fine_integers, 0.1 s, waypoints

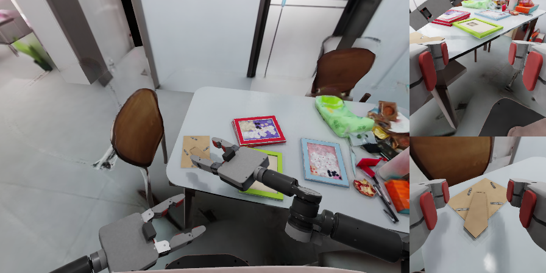R 539 -4 91, 65 62 -44, 68 -73 -3, 106. L 288 47 85, 49 -78 -38, -85 -53 -2, 106. Base. Camera 83 -2 751, 63 -1 -78, -3 -100 -1
53916,-410,9064,-22051,-8468,-13671,10561,28818,4675,8509,19560,-11023,13259,10600,0,0,0

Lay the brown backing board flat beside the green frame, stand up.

done
